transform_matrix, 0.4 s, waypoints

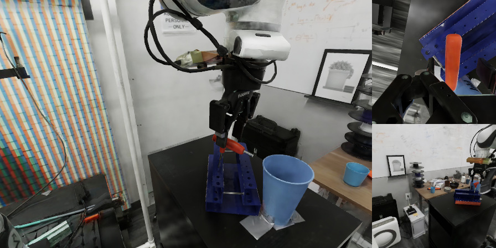R 458 -34 175, -10 8 -99, 96 27 -7, 58. Camera 219 -297 373, 42 81 -42, 88 -48 -4
matrix: -0.261 0.960 -0.098 0.458 0.960 0.269 0.083 -0.034 0.106 -0.073 -0.992 0.175; gripper: 0.058

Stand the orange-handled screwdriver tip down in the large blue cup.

matrix: -0.268 0.959 -0.097 0.452 0.959 0.275 0.073 -0.028 0.097 -0.074 -0.993 0.164; gripper: 0.017
